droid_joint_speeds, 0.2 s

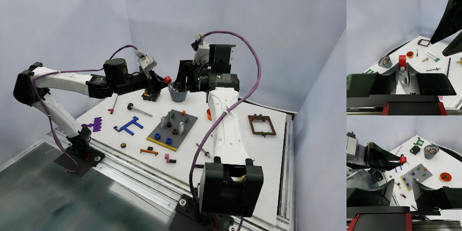R joints 22 61 76 -34 -38 0, 239 -92 366, 45 85 -26, 83 -51 -21, 54. L joints -61 68 55 14 -27 17, 272 5 333, 84 -54 1, -52 -81 -27, 20. Camera -290 -340 692, 68 37 -63, 47 -88 -1

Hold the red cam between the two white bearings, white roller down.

[0.09, 0.36, 0.28, 0.01, -0.31, 0.27, 0.37, -0.02, -0.54, -0.53, 0.43, 0.12, 0.45, 1.00]
